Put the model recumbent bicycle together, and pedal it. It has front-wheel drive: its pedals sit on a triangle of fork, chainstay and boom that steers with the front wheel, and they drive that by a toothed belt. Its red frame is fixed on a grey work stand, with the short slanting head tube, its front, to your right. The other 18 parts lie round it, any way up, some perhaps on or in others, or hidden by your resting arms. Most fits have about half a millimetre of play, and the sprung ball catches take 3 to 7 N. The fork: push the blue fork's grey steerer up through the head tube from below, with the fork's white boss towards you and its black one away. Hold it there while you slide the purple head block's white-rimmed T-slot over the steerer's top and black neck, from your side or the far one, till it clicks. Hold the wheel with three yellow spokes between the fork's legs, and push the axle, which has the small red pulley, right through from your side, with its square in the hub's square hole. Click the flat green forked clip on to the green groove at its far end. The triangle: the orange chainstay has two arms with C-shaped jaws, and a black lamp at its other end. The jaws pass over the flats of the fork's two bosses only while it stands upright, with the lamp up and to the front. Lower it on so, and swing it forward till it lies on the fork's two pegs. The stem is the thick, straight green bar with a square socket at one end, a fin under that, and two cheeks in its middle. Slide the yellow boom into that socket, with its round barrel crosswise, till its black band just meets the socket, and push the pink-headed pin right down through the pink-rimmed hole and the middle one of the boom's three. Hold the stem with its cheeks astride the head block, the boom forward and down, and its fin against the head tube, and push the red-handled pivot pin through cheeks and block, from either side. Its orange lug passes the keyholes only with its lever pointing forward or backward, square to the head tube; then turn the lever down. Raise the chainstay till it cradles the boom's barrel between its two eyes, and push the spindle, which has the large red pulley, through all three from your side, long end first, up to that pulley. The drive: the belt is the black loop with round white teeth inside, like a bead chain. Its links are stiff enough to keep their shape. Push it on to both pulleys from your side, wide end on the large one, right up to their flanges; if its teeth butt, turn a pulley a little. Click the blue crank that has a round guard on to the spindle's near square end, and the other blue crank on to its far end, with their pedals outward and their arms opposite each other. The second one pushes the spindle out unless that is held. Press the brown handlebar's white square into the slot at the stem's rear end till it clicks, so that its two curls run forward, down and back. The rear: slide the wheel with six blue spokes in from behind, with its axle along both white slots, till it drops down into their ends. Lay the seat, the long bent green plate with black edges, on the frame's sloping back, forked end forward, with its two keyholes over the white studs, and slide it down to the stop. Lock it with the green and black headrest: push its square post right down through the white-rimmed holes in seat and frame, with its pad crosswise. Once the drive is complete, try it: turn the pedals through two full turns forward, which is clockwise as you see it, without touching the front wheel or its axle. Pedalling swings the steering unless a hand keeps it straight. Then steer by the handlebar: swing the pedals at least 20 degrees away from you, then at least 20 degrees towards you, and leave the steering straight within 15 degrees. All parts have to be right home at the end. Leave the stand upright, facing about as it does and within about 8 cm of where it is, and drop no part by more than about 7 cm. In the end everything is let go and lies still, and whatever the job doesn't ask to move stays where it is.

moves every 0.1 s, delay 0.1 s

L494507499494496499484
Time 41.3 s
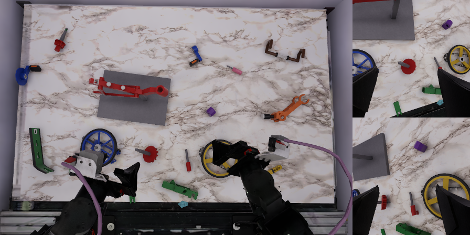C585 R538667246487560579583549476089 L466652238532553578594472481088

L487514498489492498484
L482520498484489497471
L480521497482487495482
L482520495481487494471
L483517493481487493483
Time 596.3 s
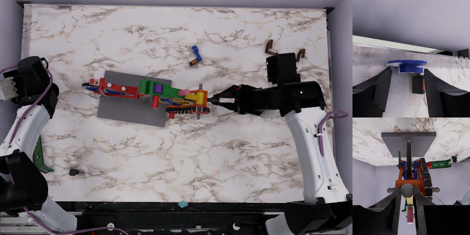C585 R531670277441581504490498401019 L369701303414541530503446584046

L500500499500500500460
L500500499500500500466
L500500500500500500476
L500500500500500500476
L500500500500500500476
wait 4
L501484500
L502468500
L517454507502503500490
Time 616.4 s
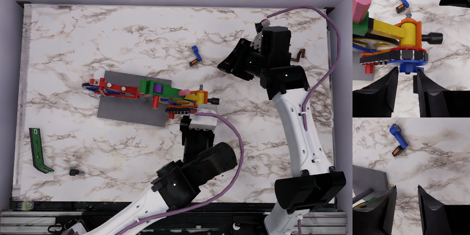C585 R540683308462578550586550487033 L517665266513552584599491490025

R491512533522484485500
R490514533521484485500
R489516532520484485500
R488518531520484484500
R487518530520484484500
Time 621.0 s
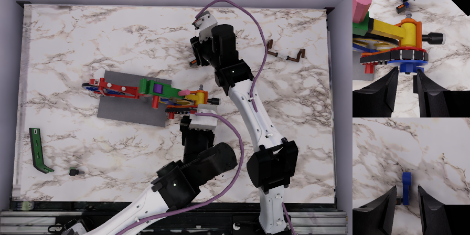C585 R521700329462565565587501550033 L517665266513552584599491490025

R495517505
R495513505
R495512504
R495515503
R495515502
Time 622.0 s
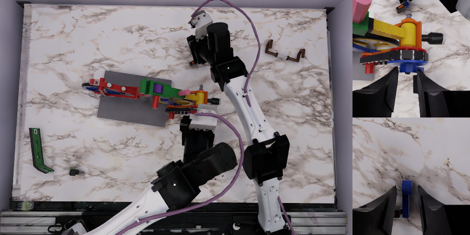C585 R519704332462566565587501550033 L517665266513552584599491490025

R499509499
R499507499
R499503499
hold
R499497501
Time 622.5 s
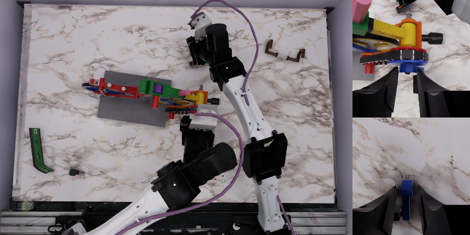C585 R519707331462568563587502549033 L517665266513552584599491490025

R500497501
R500497501
R500498501
R500498501
R500498501
R500498501
hold
R500499500501500500466
R500499500500500500466
R500500499500500500478
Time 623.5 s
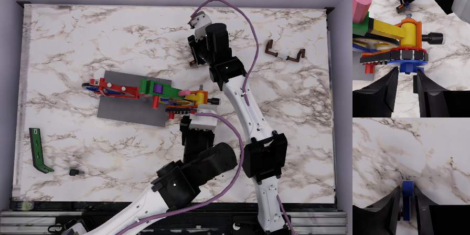C585 R519706331462567564587502549019 L517665266513552584599491490025

R500500499500500500486
R500500500500500500486
R500500500500500500486
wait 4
R501486499
R502471499500501500490
R510464496498508501490
R518459496498514502490
R526462492497520503490
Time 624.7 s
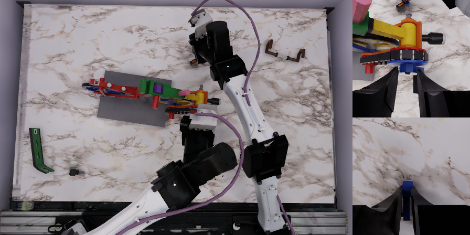C585 R519704331463568563588503548015 L517665266513552584599491490025

R531459491497524503490
R534456490498526503490
R536456492499527503490
R538463491499528503490
R539469489499528503490
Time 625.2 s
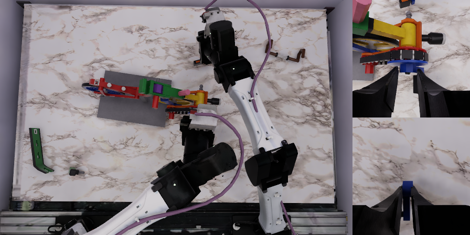C585 R526694327479571567597508523014 L517665266513552584599491490025

R540474488499528503490
R541475487500529503490
R542476488501529502490
R542476487502530502490
R541478486502529501490
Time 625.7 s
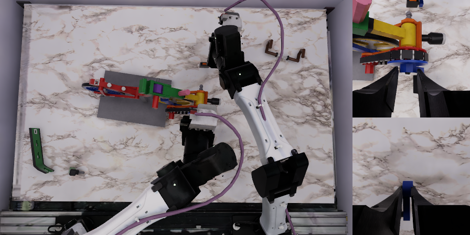C585 R534692322495573568599510496014 L517665266513552584599491490025

R541481485503530501490
R542485483503530500490
R543488481503530500490
R543491480504530499490
R543492479504530498490
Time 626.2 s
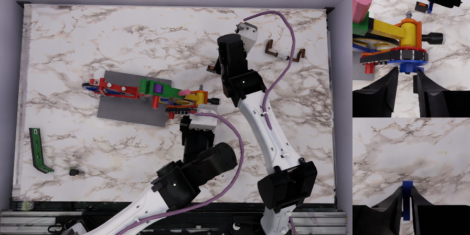C585 R544693314517574565593510465014 L517665266513552584599491490025

R543495477505530497490
R543497476505529496490
R541499475505526495490
R538497478506524494490
R534495482506521494490
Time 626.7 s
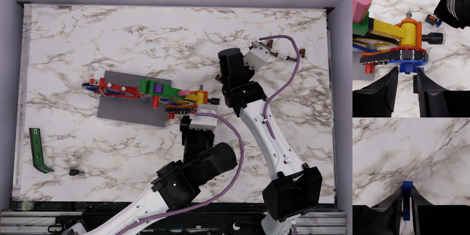C585 R553698305535574557582506443014 L517665266513552584599491490025

R531494484506519494490
R530494484506517494490
R529495483505515494490
R526491487505512494490
R523490491505511495490
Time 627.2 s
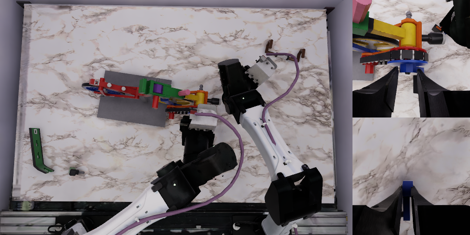C585 R560703297548572550571502429015 L517665266513552584599491490025

R521490493505510495490
R520492492504509495490
R519492492504508495490
R517492495504506495490
R515492498504505496490
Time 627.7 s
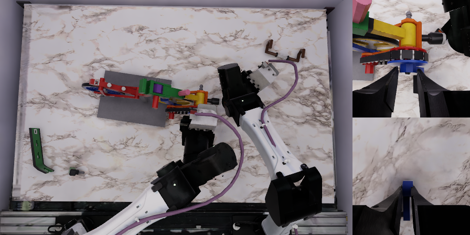C585 R562705294552571547567501425015 L517665266513552584599491490025

R514493499504504496490
R514495499504504496490
R514496498503504496490
R513494499503504496490
R513493498502504496490
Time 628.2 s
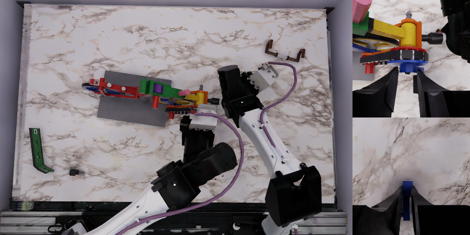C585 R562706295553570549566502425015 L517665266513552584599491490025

R513493497502504496490
R513494497501503496490
R513494497501503496490
R512494497501503497490
R509494497501502498490
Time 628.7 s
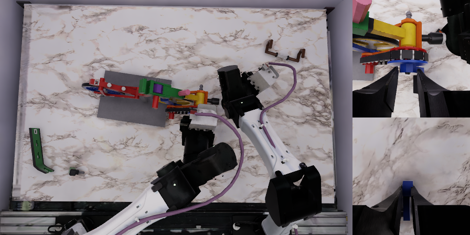C585 R563706295554568549565502424015 L517665266513552584599491490025

R506494498
R504494500
R502495502
R500498501
hold
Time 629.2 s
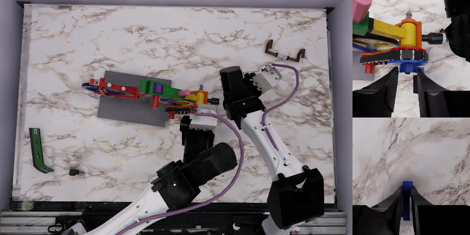C585 R565705294556567548564502423015 L517665266513552584599491490025

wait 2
R499502501
R498504502
R498506502
R498507502
R498507502
R499507502
R499507501499500500516
R499508501498499500516
R499507500498500500515
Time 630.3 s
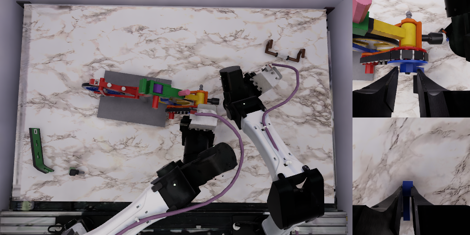C585 R565704294556567549564502423021 L517665266513552584599491490025

R499507500
R499507500
R499507500
R499506500
R494498496
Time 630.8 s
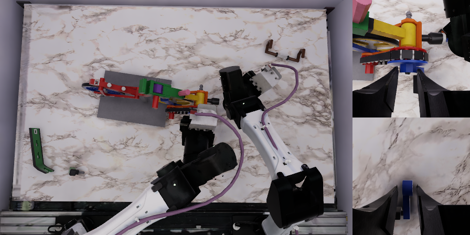C585 R565706294556567548564501423029 L517665266513552584599491490025

R489489492
R487484489499498500509
R485481486498496500509
R486480489498493500522
R489480492498491500517
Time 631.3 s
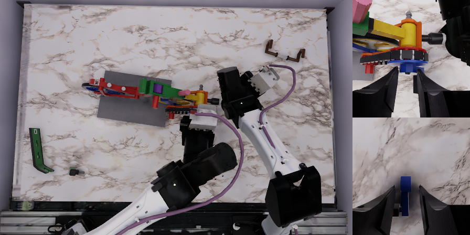C585 R564706292557568546564499423042 L517665266513552584599491490025

R489480494498489501527
R490482495497487501517
R491485495496486501516
R492487495496486501506
R493489495496486501506
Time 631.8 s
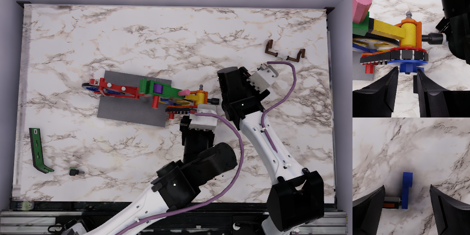C585 R563704292552570549571495430073 L517665266513552584599491490025

R494489496496486502500
R495488497496486502500
R495487498496486502500
R496487497496486502500
R497487498497486502500
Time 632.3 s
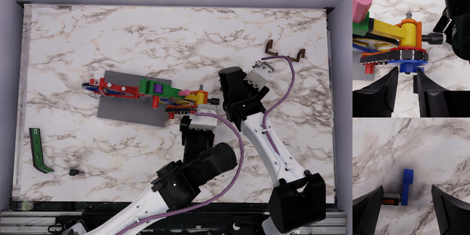C585 R561704292546573550580490440075 L517665266513552584599491490025

R496486498497486502500
R496486498497486502500
R496486498497486502500
R496486498497486503500
R496486498498486503500
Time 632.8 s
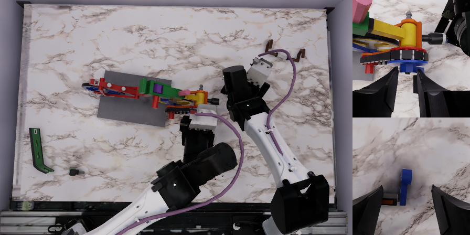C585 R561704291540576550586487450075 L517665266513552584599491490025

R495485499498486503500
R495484499498486502500
R495485499498486502500
R495484499498486502500
R495483500498486503500
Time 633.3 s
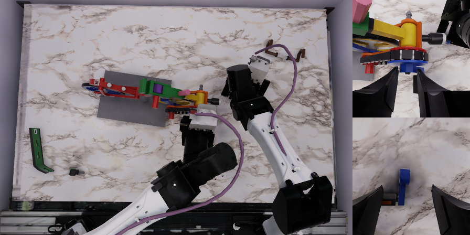C585 R561704291533580550592485463075 L517665266513552584599491490025

R495482500498486503500
R495481500498485503500
R494480501498485503500
R494480501498485503500
R494480501497485503500
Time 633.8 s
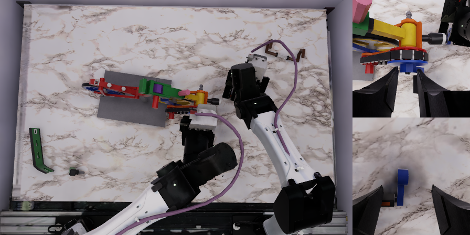C585 R561704291526583549596484476075 L517665266513552584599491490025

R494481500497484502500
R495482499496483502500
R495484498495482502500
R495485498494482502500
R495486498494481502500
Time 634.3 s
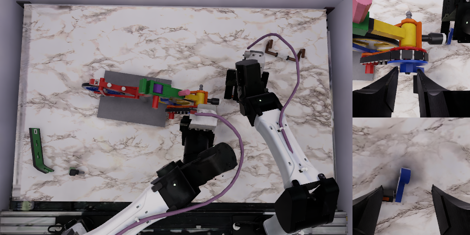C585 R561702292519586548598484491075 L517665266513552584599491490025

R494489497493480502500
R494493495492479502500
R494496495490478502500
R494498495489477502500
R494501494488475502500
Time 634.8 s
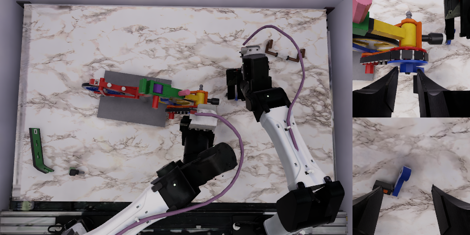C585 R560698294509589545598484511075 L517665266513552584599491490025

R494503491487474502500
R494502490487473502500
R494500491487473502500
R493500491486473502500
R494500490486472502500
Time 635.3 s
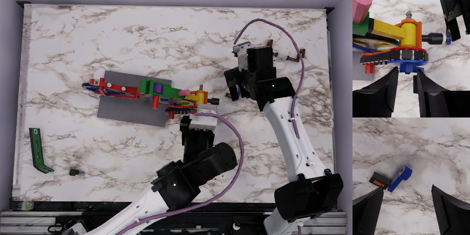C585 R560697294500593536592486537075 L517665266513552584599491490025

R494501488485472502500
R494501486485472502500
R495501486488479503500
R495501486491485503500
R495502485493491503500
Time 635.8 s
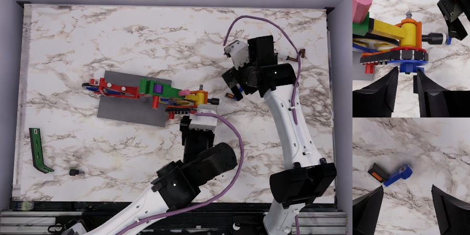C585 R560697294494597525581490558075 L517665266513552584599491490025

R495501489495494504500
R494500492496495504500
R494500493497496504500
R495500495497497504500
R496500497498498503500
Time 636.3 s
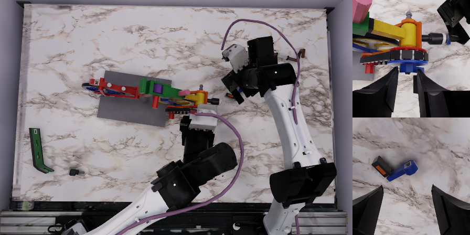C585 R560697292491597521577494563075 L517665266513552584599491490025

R498499498
hold
hold
hold
hold
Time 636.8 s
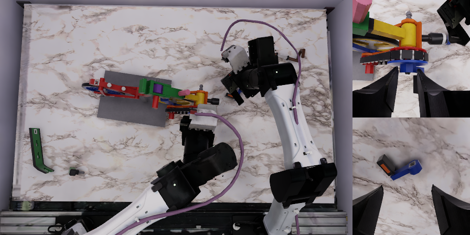C585 R559697291488598519577497564075 L517665266513552584599491490025

R499503501501494499500
R498506501500486499500
R497508500500480499500
R495510499499476500500
R494510498499474500500
R493511496498473500500
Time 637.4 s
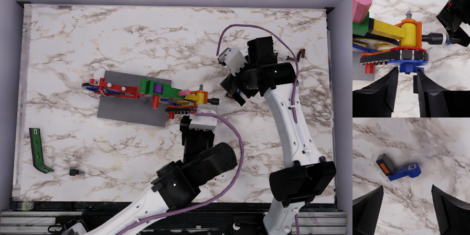C585 R558698292486598517565496576075 L517665266513552584599491490025

R493510495498472500500
R493511495497472500500
R493513496498479500500
R493514497498486500500
R492513498499492501500
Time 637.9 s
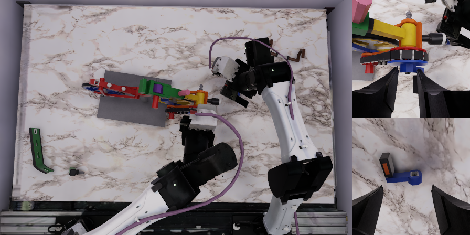C585 R558702292482598511541497591075 L517665266513552584599491490025

R492513498499496501500
R492514497499497501500
R492516497
R491517497
R491516498
